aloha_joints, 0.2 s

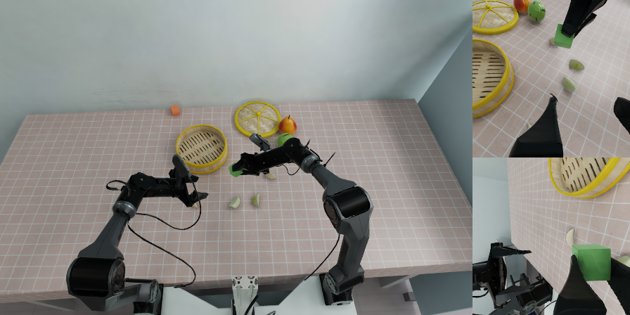R joints 18 108 -79 62 56 -14, 365 -11 167, 9 80 -59, 5 -59 -80, 33. L joints -5 78 -52 -55 54 83, 290 124 191, 30 -69 -65, -88 -46 9, 69. Camera -159 10 1023, 56 -1 -83, -5 -100 -2
[-0.091, 1.362, -0.906, -0.959, 0.941, 1.444, 0.70, 0.312, 1.883, -1.374, 1.076, 0.983, -0.250, 0.33]

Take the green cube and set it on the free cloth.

[-0.103, 1.460, -0.979, -1.047, 1.000, 1.574, 0.68, 0.343, 1.865, -1.302, 1.209, 0.976, -0.354, 0.18]
